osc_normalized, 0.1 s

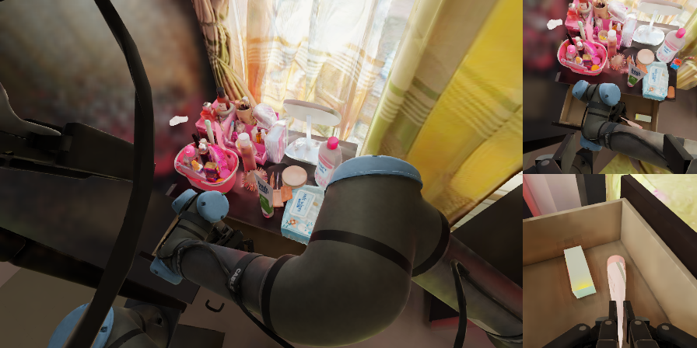R 220 146 -75, -38 -63 -68, -85 52 0, 10. L 174 211 512, 42 -1 -91, -2 -100 0, 88. Camera 57 11 696, 56 18 -81, 18 -98 -10

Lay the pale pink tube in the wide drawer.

[0.002, 0.006, 0.001, 0.000, 0.000, 0.000, 1.00, 0.000, 0.000, 0.000, 0.000, 0.000, 0.000, -1.00]
